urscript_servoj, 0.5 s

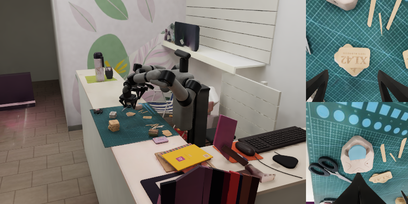R joints 53 93 101 -140 26 -71 -89, 248 -192 83, 23 15 -96, -26 96 8, 0. L joints 44 169 97 -111 64 14 -69, 351 -81 65, -19 -17 -97, -67 75 0, 69. Camera 836 1696 771, -33 -88 -34, -94 35 0
servoj([0.9322, 1.6182, 1.7613, -2.4431, 0.4556, -1.2452, -1.5487]) # right
rq_move(255) # right
servoj([0.7659, 2.9462, 1.6911, -1.9433, 1.1198, 0.2440, -1.1999]) # left
rq_move(59) # left

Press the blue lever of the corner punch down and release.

servoj([0.9322, 1.6184, 1.7613, -2.4431, 0.4581, -1.2455, -1.5487]) # right
servoj([0.8618, 2.9538, 1.7368, -1.9391, 1.0301, 0.2751, -1.2078]) # left
rq_move(56) # left
